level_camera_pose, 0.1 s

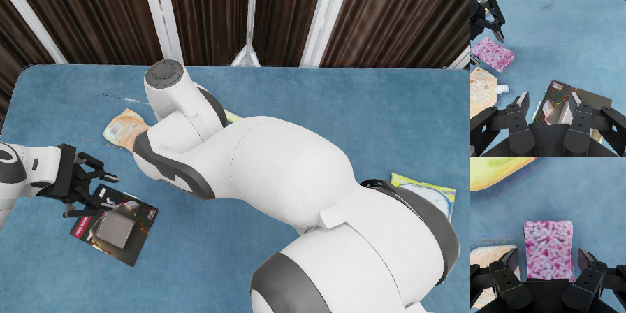R -119 836 355, 0 100 0, 80 0 -60, 75. L -273 741 202, 60 80 0, 0 0 -100, 52. Camera 874, 1 93 36, 100 -1 0
R470709339500600500580500440075 L432685301560580500500500400052

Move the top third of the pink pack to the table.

R470708338500600500581500441075
